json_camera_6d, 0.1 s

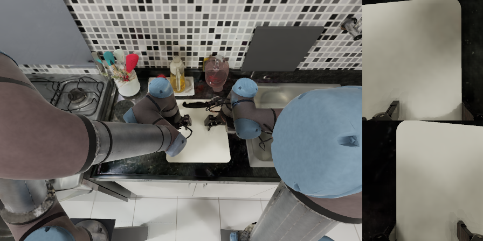R 172 43 875, -14 49 86, -99 -8 -11, 87. L -21 40 879, 16 49 86, -99 6 15, 88. Camera 806, -1 -49 -87
{"right": {"position": [0.172, 0.043, 0.875], "rotation": [-0.020, 0.868, -0.496, -0.990, -0.085, -0.108], "gripper": 0.087}, "left": {"position": [-0.021, 0.040, 0.879], "rotation": [-0.017, 0.872, -0.489, -0.987, 0.064, 0.149], "gripper": 0.088}}

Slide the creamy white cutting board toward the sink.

{"right": {"position": [0.192, 0.041, 0.874], "rotation": [-0.019, 0.870, -0.493, -0.990, -0.086, -0.115], "gripper": 0.088}, "left": {"position": [0.004, 0.037, 0.879], "rotation": [-0.021, 0.872, -0.488, -0.986, 0.064, 0.156], "gripper": 0.088}}
